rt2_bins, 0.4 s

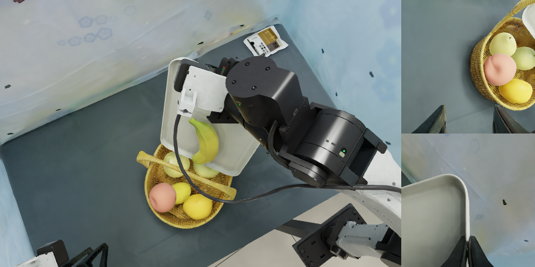R 452 -110 402, 86 0 -51, 39 -64 66, 4. L 312 260 223, 48 -50 -72, -25 -86 44, 40. Camera 275 23 841, 20 -13 -97, -55 -84 0

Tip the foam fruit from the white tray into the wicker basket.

0 125 148 140 120 108 127 255 128 128 128 128 128 128 151
